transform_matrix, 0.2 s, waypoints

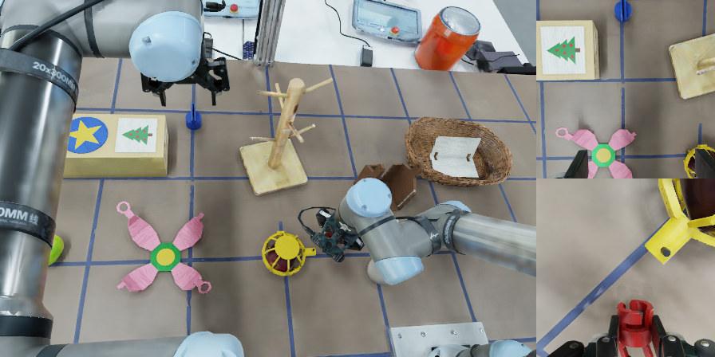R 348 -127 49, 14 -8 -99, 69 72 4, 30. L 494 232 386, 5 -5 -100, 2 -100 5, 88. Camera 1 199 954, 49 -16 -86, -8 -99 14
right matrix: -0.709 0.691 0.138 0.348 0.688 0.722 -0.080 -0.127 -0.155 0.038 -0.987 0.049; gripper: 0.030
left matrix: 0.998 0.024 0.050 0.494 0.026 -0.999 -0.048 0.232 0.049 0.049 -0.998 0.386; gripper: 0.088

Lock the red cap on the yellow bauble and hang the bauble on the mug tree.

right matrix: -0.435 0.864 0.254 0.331 0.901 0.416 0.125 -0.117 0.003 0.283 -0.959 0.061; gripper: 0.000
left matrix: 0.998 0.024 0.050 0.494 0.026 -0.998 -0.048 0.232 0.049 0.049 -0.998 0.386
